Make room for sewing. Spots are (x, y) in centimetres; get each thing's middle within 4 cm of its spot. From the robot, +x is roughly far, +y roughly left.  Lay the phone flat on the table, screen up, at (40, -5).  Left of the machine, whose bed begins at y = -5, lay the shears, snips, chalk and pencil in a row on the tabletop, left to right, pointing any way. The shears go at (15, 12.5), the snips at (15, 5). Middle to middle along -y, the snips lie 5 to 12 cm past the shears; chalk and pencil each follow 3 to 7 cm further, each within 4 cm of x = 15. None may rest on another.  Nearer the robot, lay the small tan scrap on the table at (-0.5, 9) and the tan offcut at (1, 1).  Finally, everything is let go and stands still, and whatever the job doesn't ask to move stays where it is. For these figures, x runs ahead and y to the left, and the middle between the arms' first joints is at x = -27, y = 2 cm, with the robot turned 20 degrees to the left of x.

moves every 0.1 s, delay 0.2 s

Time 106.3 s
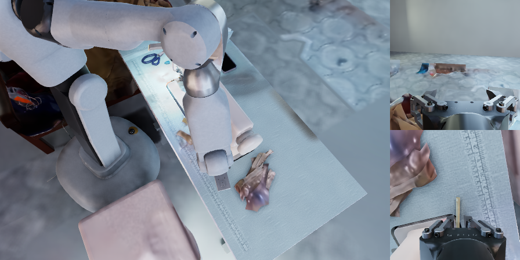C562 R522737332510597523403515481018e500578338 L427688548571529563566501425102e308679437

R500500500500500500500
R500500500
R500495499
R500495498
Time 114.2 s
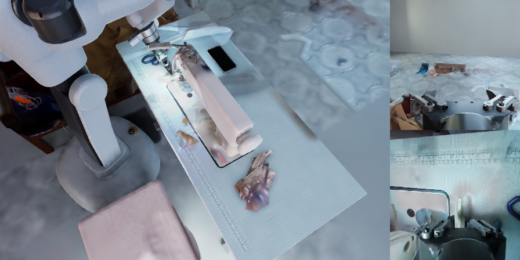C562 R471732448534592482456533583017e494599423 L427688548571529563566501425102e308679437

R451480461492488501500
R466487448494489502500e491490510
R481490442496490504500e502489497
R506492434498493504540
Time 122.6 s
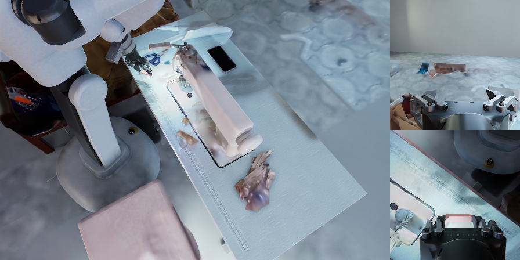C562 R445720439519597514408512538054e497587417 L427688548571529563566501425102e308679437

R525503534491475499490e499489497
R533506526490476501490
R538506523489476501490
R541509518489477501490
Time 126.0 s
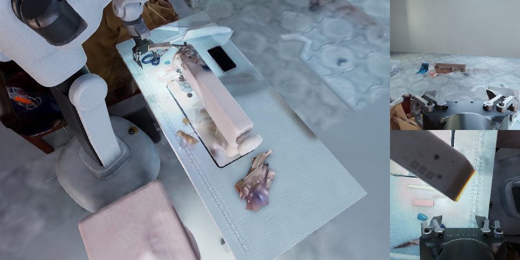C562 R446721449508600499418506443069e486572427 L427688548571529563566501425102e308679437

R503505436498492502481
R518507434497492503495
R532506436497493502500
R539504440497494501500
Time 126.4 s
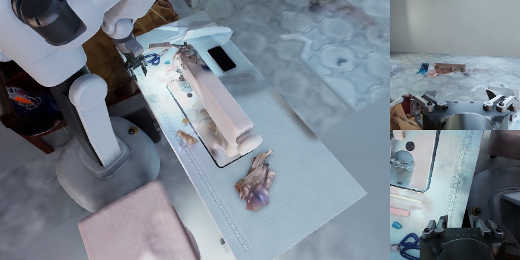C562 R442722427506600502426506433044e491574421 L427688548571529563566501425102e308679437

R544502443497495501500
R547501445498495501500
R549500446499495501500
R550500445499496500500
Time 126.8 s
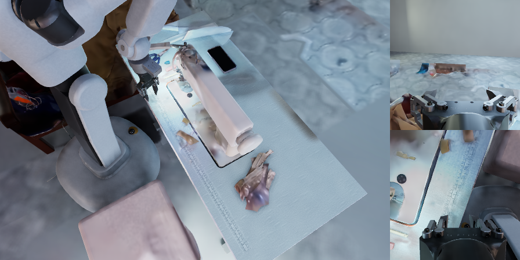C562 R457724404502600500433502425044e497570408 L427688548571529563566501425102e308679437

R550502449499496499500
R546503452499496499500e501496492
R541506459500496499500e503504495
R536508464500496499500
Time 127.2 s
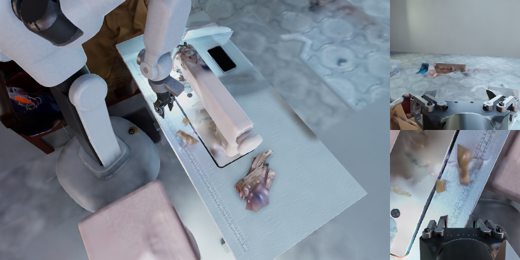C562 R473724384500600500440500420044e499564399 L427688548571529563566501425102e308679437

R527513471
R521516478500498499500
R512515488
R507513493
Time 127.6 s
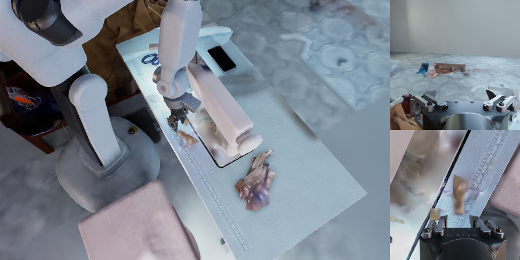C562 R485728371500600500444500417044e501568396 L427688548571529563566501425102e308679437

R503508499
R503503501
R502501502
R502500502
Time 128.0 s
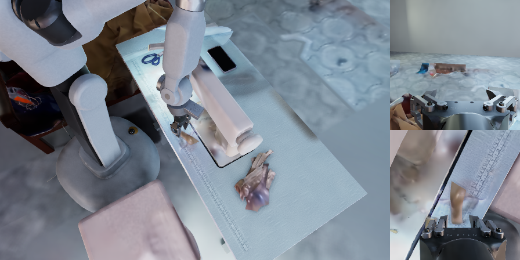C562 R487732368500600500444500417044e503572395 L427688548571529563566501425102e308679437

R502500502
R502500501
R502500501
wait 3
R502503500
R504506499
R502505498
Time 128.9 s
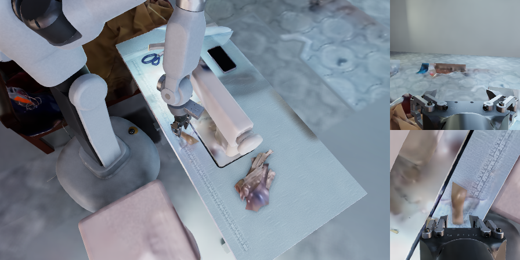C562 R488733369501600501444501417044e503573395 L427688548571529563566501425102e308679437

R499505498
R498507499
R499508499
R499508499
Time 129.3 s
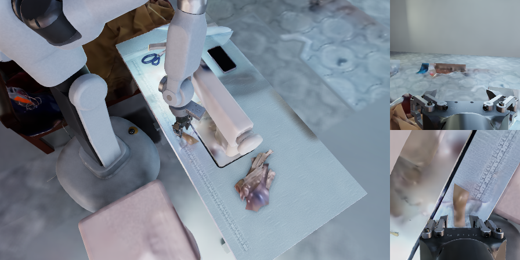C562 R489735369501600501445501417044e504574394 L427688548571529563566501425102e308679437

R499506498499501501483
R499504498499501501483
R500502499500500500488
R499501499
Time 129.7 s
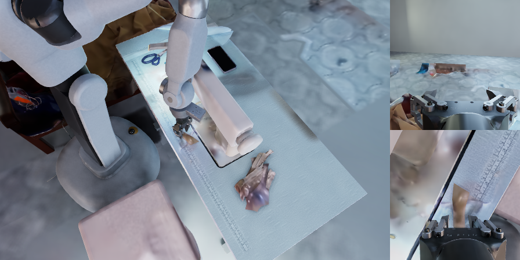C562 R489737369500600500444500417034e504577394 L427688548571529563566501425102e308679437

R498501499
R498501498
R498501498
R498501498
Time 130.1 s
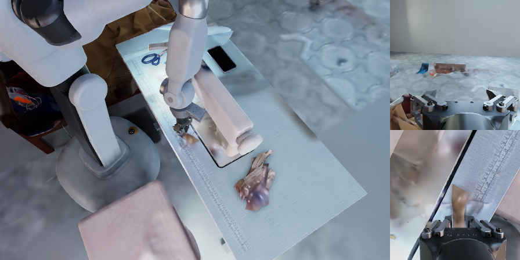C562 R489737369500600500445501417027e504577394 L427688548571529563566501425102e308679437

R498501498
R498501498
R498501498500501500473
R498501498500501500473
R498501498500500501476
R498501499500500501477
R498501499500500500477
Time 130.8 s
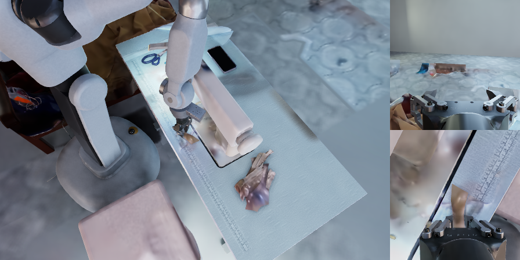C562 R489737369501600501444501417024e504577394 L427688548571529563566501425102e308679437

R498501499
R498501499
R498501499
R498501499
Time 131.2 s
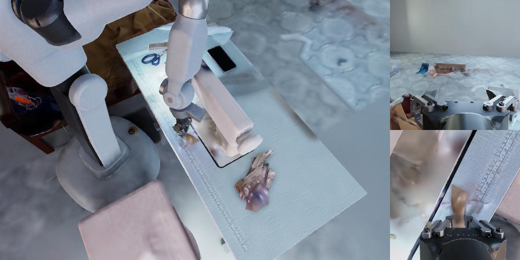C562 R489737369501600501445501417024e504577394 L427688548571529563566501425102e308679437

R498501499
R498501499
R498501499
R498501499
R497492501
R496482503
R487473517500503498490
R477469530500506497490
R463475547500507497490
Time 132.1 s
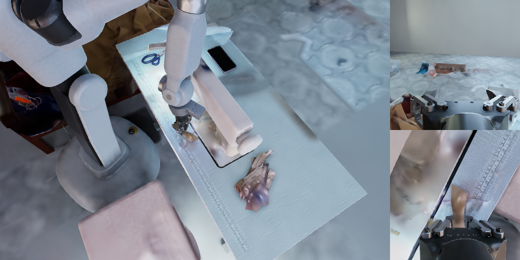C562 R488733370502600500444501417024e503573395 L427688548571529563566501425102e308679437

R459482555500507496490
R453489560502507496490
R454492560503507496490e494511525
R451497558503507497490e495522532
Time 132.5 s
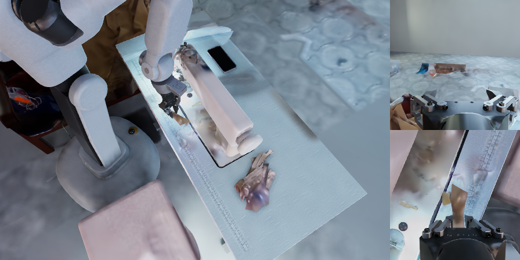C562 R477724388510599499435506424024e498566401 L427688548571529563566501425102e308679437

R452500558503507496490
R450502557504508497490
R449502557505508498490
R455504555505509501490
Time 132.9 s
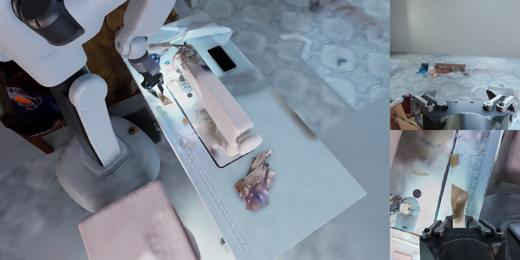C562 R461723411518598500426514434024e496573412 L427688548571529563566501425102e308679437

R459506554505510504490
R473512547504511506490
R481518540504510508490e505525499
R492524525502508506490e507527496
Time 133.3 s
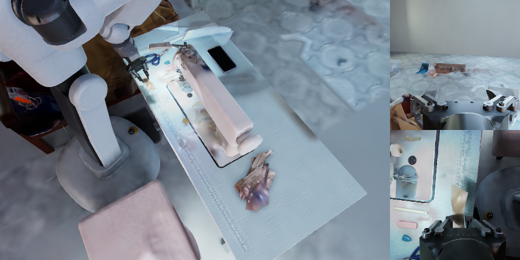C562 R445724432517599504418516446024e493584423 L427688548571529563566501425102e308679437

R496528514500505504490
R499523505500503502490
R500517502
R500509498
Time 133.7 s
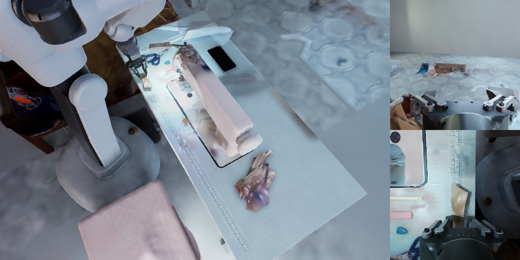C562 R441733442510599505412511454024e494593423 L427688548571529563566501425102e308679437

R500504498
R499501498
R499501498
hold
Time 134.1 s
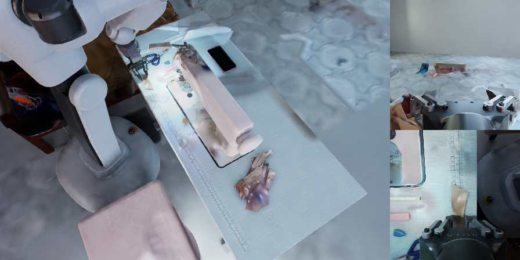C562 R441736442509599505412511455024e493596424 L427688548571529563566501425102e308679437

hold
hold
hold
R500500500500500500516
R500500500500500500516
R500500500500500500514
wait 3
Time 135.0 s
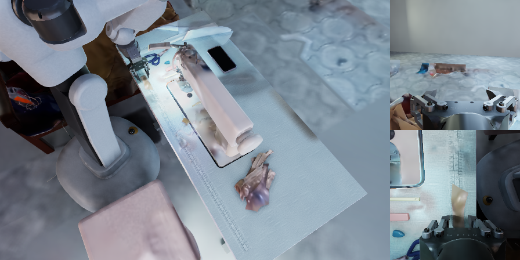C562 R441736442509599505412511455038e493596424 L427688548571529563566501425102e308679437

hold
R500492499
R499484497
R499474489498497499500
R499468481497494498500
R503473465495491498500
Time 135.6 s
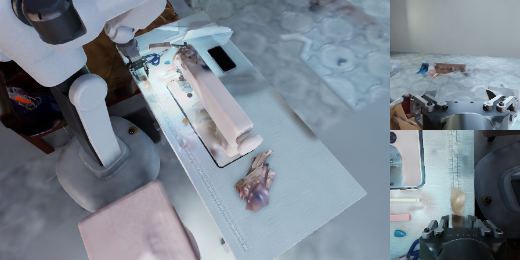C562 R441733440510599504412511454039e494593423 L427688548571529563566501425102e308679437

R507481451493489497500
R519491443492489498500
R528496444492488500500
R538498445493490500500e504469481
